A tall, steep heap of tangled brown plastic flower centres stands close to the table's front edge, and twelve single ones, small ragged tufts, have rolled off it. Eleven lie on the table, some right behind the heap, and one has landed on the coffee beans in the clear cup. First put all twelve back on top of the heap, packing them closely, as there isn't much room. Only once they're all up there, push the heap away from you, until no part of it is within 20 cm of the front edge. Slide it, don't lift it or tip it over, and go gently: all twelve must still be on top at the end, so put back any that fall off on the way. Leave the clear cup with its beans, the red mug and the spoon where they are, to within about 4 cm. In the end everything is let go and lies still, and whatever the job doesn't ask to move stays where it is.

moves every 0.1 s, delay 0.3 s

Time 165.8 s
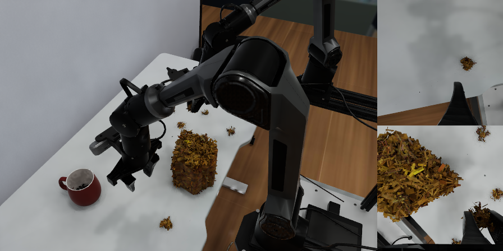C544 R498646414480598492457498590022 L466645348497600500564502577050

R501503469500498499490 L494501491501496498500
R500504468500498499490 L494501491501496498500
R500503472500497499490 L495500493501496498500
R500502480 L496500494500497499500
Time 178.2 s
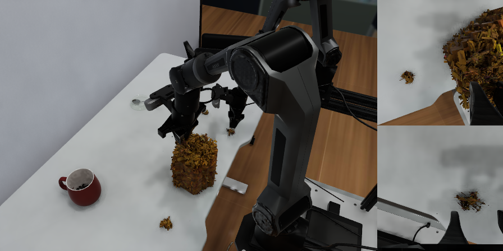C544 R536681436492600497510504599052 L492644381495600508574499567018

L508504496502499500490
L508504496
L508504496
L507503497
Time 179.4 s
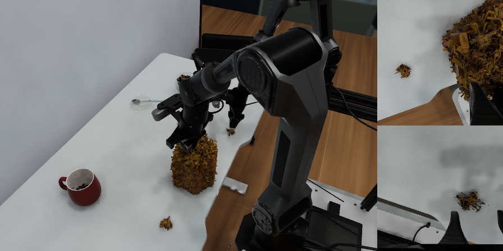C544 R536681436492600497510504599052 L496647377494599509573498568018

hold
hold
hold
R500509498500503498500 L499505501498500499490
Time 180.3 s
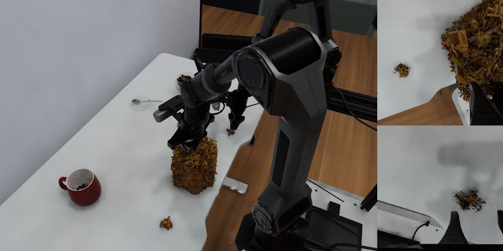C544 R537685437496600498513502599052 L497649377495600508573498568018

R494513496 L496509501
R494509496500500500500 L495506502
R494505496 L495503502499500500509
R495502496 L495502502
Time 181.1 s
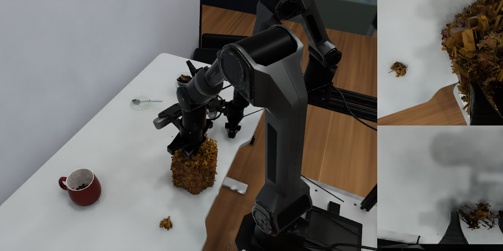C544 R537694437502600500523499597046 L498655377499600502574499568020

R499496498499499501489 L500481500505501503500
R500493500499500501489 L500470499508501505500
R506477500500499499489 L500466491508500505500
R511461500500498497490 L500468484506499504500
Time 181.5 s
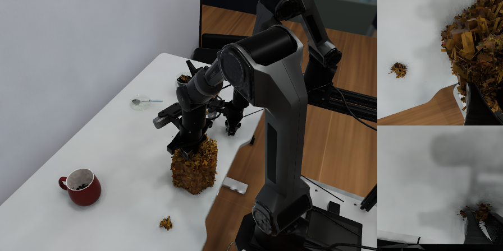C544 R537695436501600500522499598018 L497654377498600503574499568024

R511452498500496497490 L499477472502498502504
R510452497500494498490 L498486463498497500500
R507454495499493500490 L497491458496497499500
R506466496499494501490 L499495467496498499500
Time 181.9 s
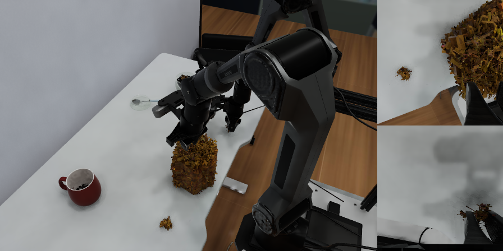C544 R536687436500600499521501598018 L496643376492599513574497568024

R504467492499493501490 L495505469496499498506
R502465488499493502490 L491515469495498498506
R500460485499493503490 L487521465494498497500
R498467487499494503490 L490518473496498498500
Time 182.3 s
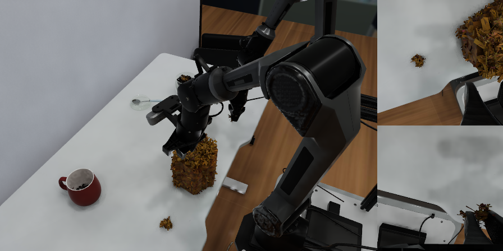C544 R537673434499600498516502599018 L494640366491599511571499571028

R492468483499494503490 L489523478496499498505
R488468478499494503490 L489529481497498498505
R484465473499493504490 L487535481496498497500
R488472479499495503490 L491527485497499497500
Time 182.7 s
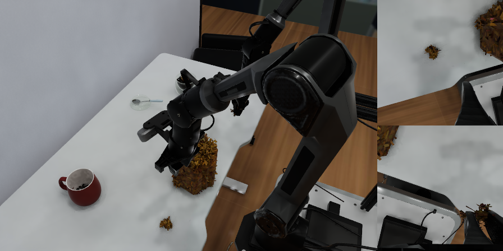C544 R537663430497600497510504599018 L490645357492600506568501573033

R486476478499495502490 L492526487498499498506
R483478475499496502490 L493527488498499499506
R478477470499495503490 L492531488499498498500
R484483476500496501490 L495525489
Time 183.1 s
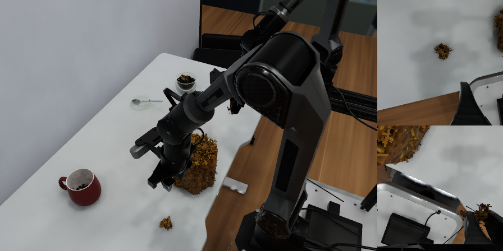C544 R532655422494600495502505600018 L486654352495600503566501575037

R484487476500496500490 L496523490499499499506
R482489473500496500490 L497523491499498499506
R477488469500496501490 L497527491
R482490475500497501490 L499521492
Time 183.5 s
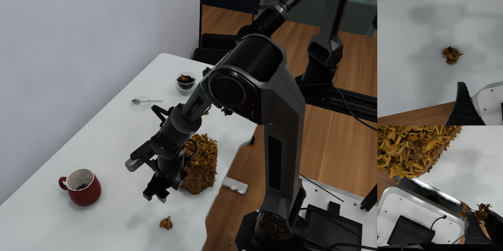C544 R526648413491599493497507600018 L483662349496600502564501577043

R483493474500497500490 L500519492499499499505
R481495472500497500490 L500518492499499499505
R477494467500496500490 L500521492
R483495474500497500490 L501516493
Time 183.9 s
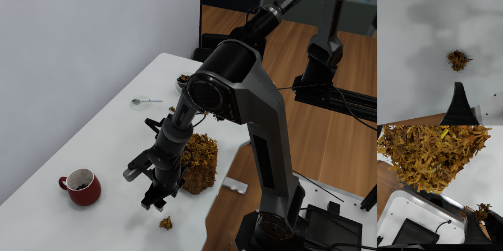C544 R519645404490599492493507599018 L481669348496600502563501578048

R484497474501497500490 L502514495499500498500
R484500474501497500490 L502512496
R484501473501497500490 L502512497498501498500
R486501477501497500490 L500510498499500498500
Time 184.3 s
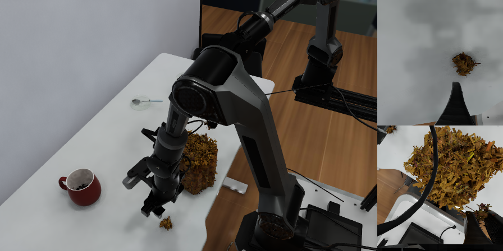C544 R512645394489599491489508599018 L480674347497600501561501579051

R490500482 L498507499
R492500486501498500490 L498505499
R494500489 L498505499
R494500491500498500490 L499504499499500499500
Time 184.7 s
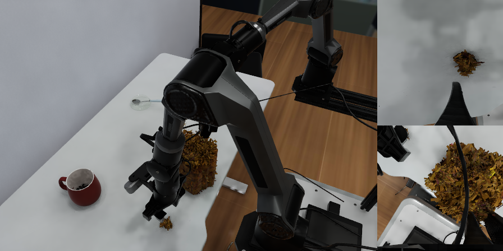C544 R506646386489599491486507599018 L481678346499600500561501579051

R496500492 L499504499
R496499492 L499503499
R497499492500498500490 L500504498
R497499492 L501504498
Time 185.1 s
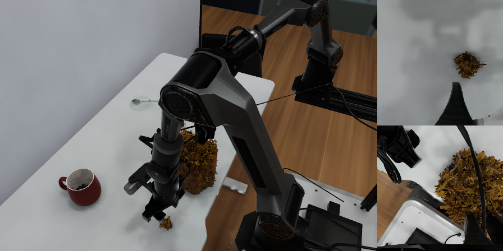C544 R504647382489599491485507599018 L481679346500600500561500579051

R498499493 L500503498
R499498496 L499502499
R501498498
R501497498
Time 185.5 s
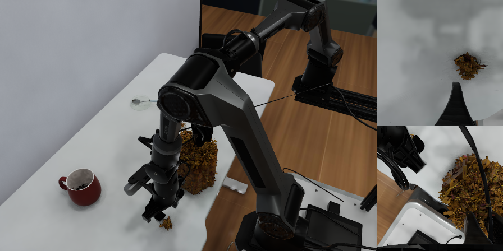C544 R502648380489599491484507599018 L481680346500600499561500579051

R501497499
R501497499
R501497499
R500498499
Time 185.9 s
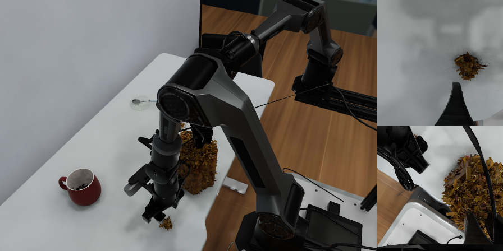C544 R502648379489599491484507598018 L481680346501600499561500579051

R500498499
hold
hold
hold
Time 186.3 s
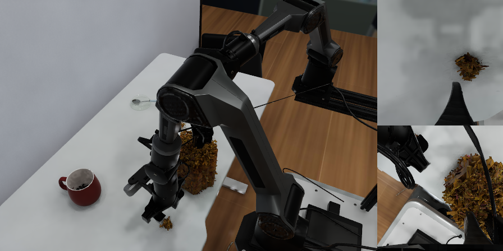C544 R502648379490599491483507598018 L481680346501600499561500579051

R499506499501499499490
R499512498
R500519499502499498490
R500523500502499497490
R499520500502499498490
R499516499
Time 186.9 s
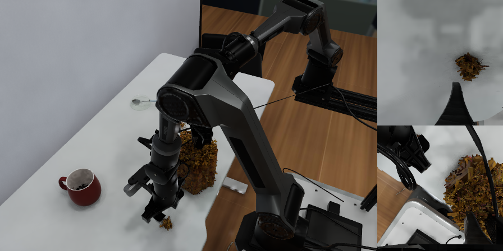C544 R502649379490599492482506598018 L481680346501600499561500579051

R498510499500500499490
R498506499
R498504499500500500509
R498503500
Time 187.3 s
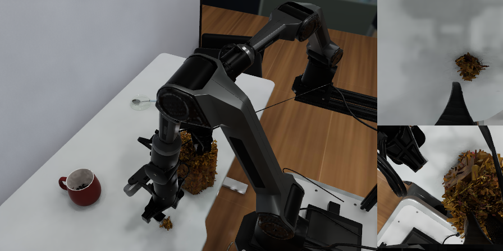C544 R503655379494600494482505598018 L481680346501600499561500579051

R498503500500501500514
R499502500500501500505
R500499502
R501495503
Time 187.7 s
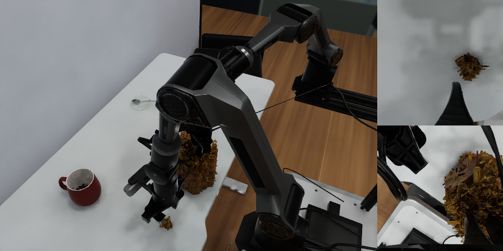C544 R502656379494600494481505598021 L481680346501600499561501579051

R501483504498501502500
R501471506497502504500
R499465512497501504500
R495465517498500504500
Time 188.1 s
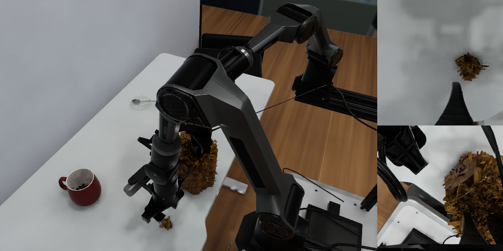C544 R502656379494600494481505598024 L481680346501600499561501579051

R490473529500499503500
R489480539503499501500
R489486543504498500500
R489491546505498500508
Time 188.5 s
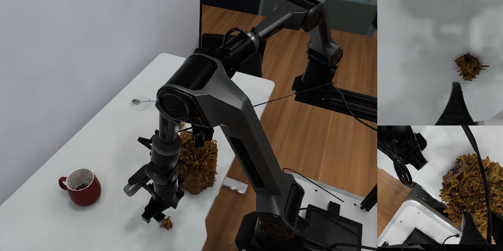C544 R502646381489599491481507598024 L481680346501600499561501579051

R489494547504497499508
R488495548504497499505
R492496535503498499500
R493499535504498499505
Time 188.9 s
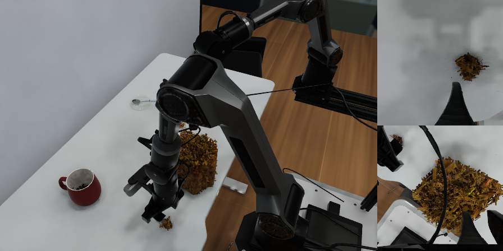C544 R498641393489599494479504598029 L481680346501600499561501579051

R494502537504498498505
R492503544504497498500
R494502537504498498500
R494505538504498498505
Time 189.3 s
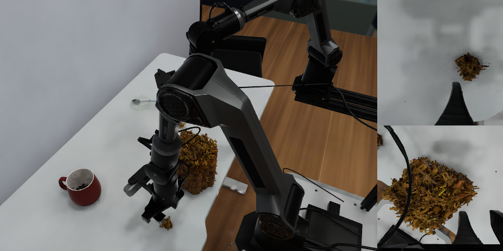C544 R494641405491599497476501597034 L481680346501600499561501579051

R494508539504498497505
R493512544504498497500
R495512537503499497500
R496515537503498496500
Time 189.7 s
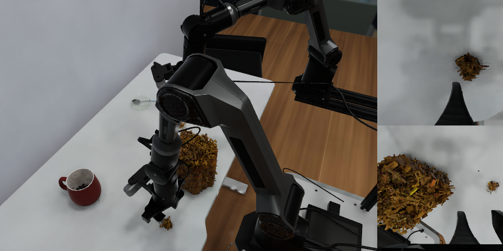C544 R491642416492600499474498596038 L481680346501600499561501579051

R495518537503497496500
R493520542503497496500
R494516534503498497500
R492516533503498498509
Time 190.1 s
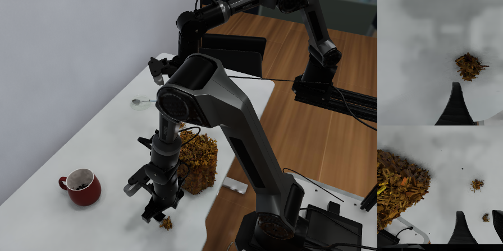C544 R489645428495600502472497596039 L481680346501600499561501579051

R490518534502497499509
R489521538502497499505
R490517532
R490519531502498500505
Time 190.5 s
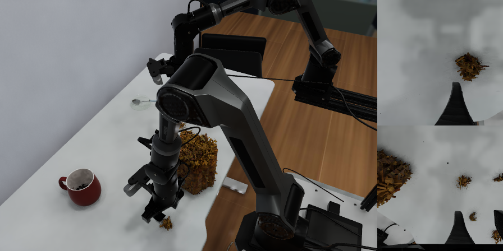C544 R487651438499600504469496595045 L481680346501600499561501579051

R490522531502497500505
R488526534502496499500
R491521528
R492523528
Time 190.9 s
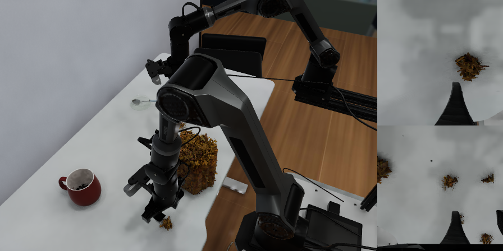C544 R485657448501600506466495594050 L481680346501600499561501579051

R491524527501497501500
R490526527501497501500
R491524526501497501500
R494515517
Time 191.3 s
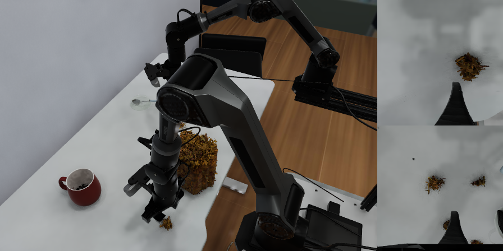C544 R483665457503600507463495593052 L481680346501600499561501579051

R495513512501499501500
R495513508
R495514508501499500500
R497513508
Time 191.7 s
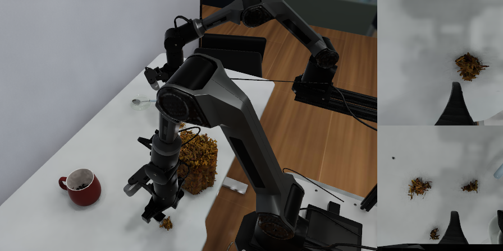C544 R482672463504600507461495592052 L481680346501600499561501579051

R497511508
R498509508
R497509507
R497508507
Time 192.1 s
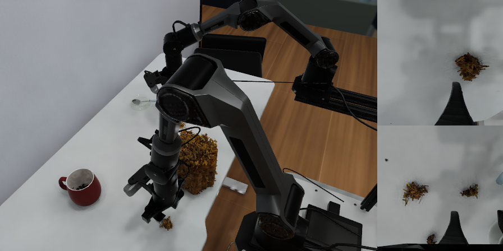C544 R481677464504600508460495591052 L481680346501600499561501579051

R497508507500500500500
R497505506
R498502505
R500501504
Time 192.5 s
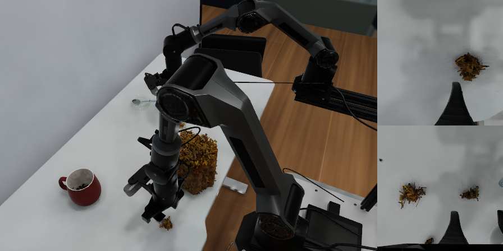C544 R481680465505600508460495591052 L481680346501600499561501579051

R500500504
R500500504
R501500504
R501501503
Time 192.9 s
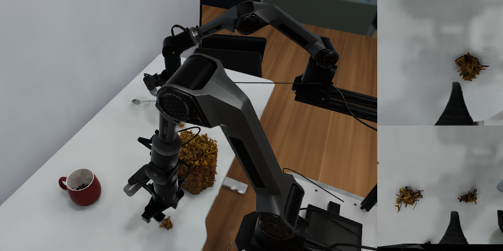C544 R480680466504600508459495591052 L481680346501600499561501579051

hold
hold
hold
hold
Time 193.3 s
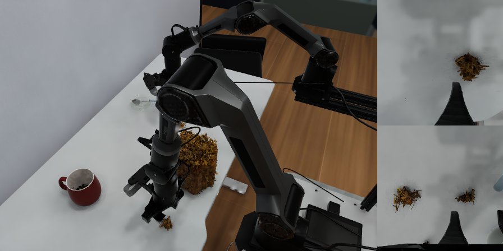C544 R480680467504600508460495591052 L481680346501600499561501579051

R502510500500496498500
R503520500500492497500
R504528499499489495500
R503530499499488495500
R501525499500491497500
R499519499500495499500
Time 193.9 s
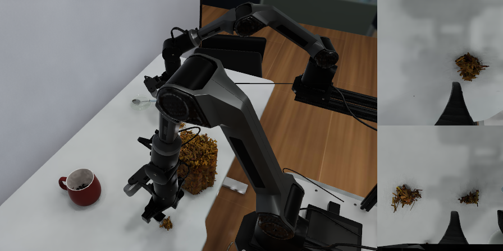C544 R481684466506600507455496589052 L481680346501600499561501579051

R498512499
R496507499
R495503499
R494501499
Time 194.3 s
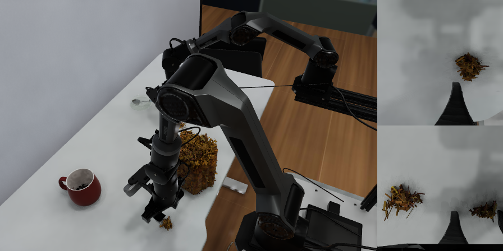C544 R483693466511599507448499585052 L481680346501600499561501579051

R495500499500499501468
R495500499500500501468
R497500499500500501467
R499500498500500501483
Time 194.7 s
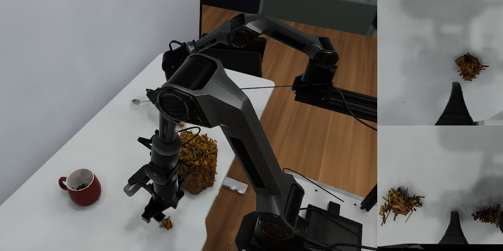C544 R483695466511599507447500585046 L481680346501600499561501579051

R501496499500500500485
R502492499500500500485
R505477493499502499485
R506461488499505499490
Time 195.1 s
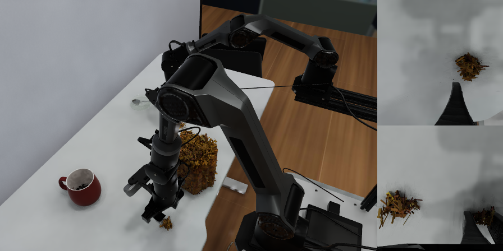C544 R482695466510599507447499585022 L481680346501600499561501579051

R501444477499508502490
R500436467498511504490
R501436457497512506490
R503439451497513506490
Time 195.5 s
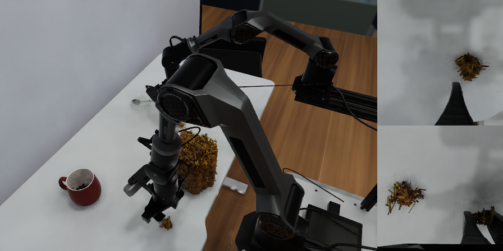C544 R483688466511599507449499586022 L481680346501600499561501579051

R509444447496514505490
R514448444496514504490
R518452441495513504490
R519455438494513504490
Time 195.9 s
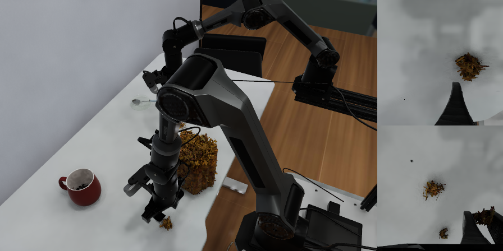C544 R482668454505600506459496591022 L481680346501600499561501579051

R519464444494512504490
R519472450494511503490
R520477455495510502490
R516484469496508500490
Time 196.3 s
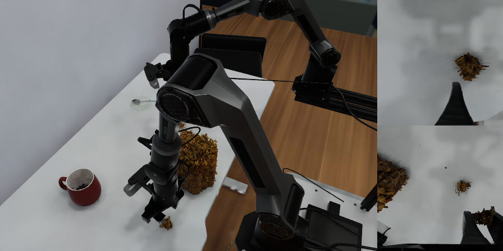C544 R486653436499600503471497596022 L481680346501600499561501579051

R517486468496507500490
R520488466496507499490
R524488460496509499490
R519490467496507499490
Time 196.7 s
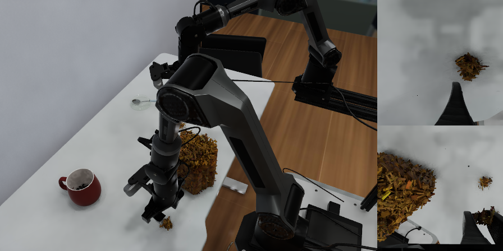C544 R491647423497600499480500598022 L481680346501600499561501579051

R520494466496507499490
R520498466496507498490
R520500467497507498490
R518500468497506499490
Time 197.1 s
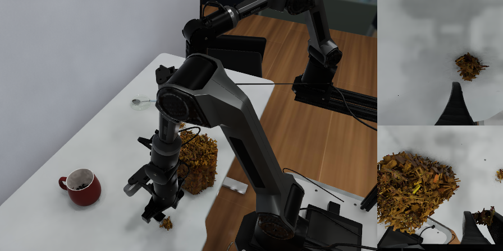C544 R496644413497600497486502599022 L481680346501600499561501579051

R513499476497505499490
R510500480497505500490
R507501484497504500490
R506502485497504500490
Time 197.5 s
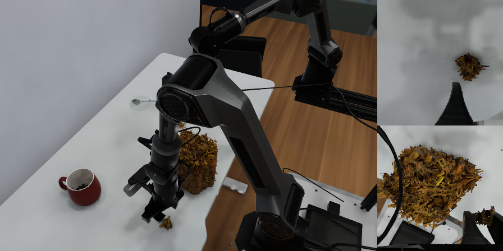C544 R501645404498600496492503600022 L481680346501600499561501579051

R506502486498503500490
R506503487498503500490
R506504487498503500490
R506504488498502499490
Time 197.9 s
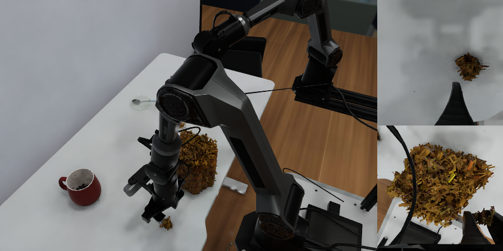C544 R503646400498600495496505600022 L481680346501600499561501579051

R506505488498502499490
R505504491
R504503493
R503502495
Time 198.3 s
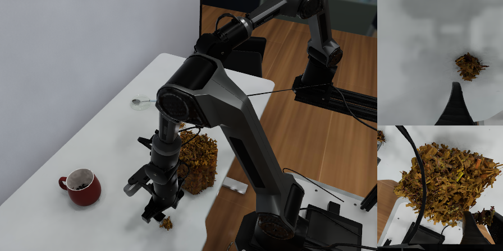C544 R504646397497600495497505600022 L481680346501600499561501579051

R503502496
R503502496
R503502495
R502502496
R502502498
R501502499
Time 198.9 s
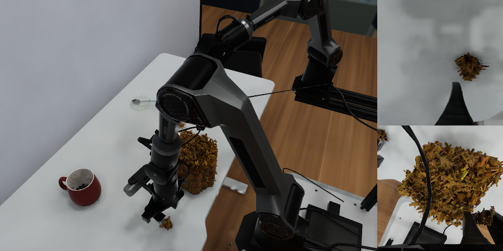C544 R504646396497600494498506600022 L481680346501600499561501579051

hold
hold
hold
hold
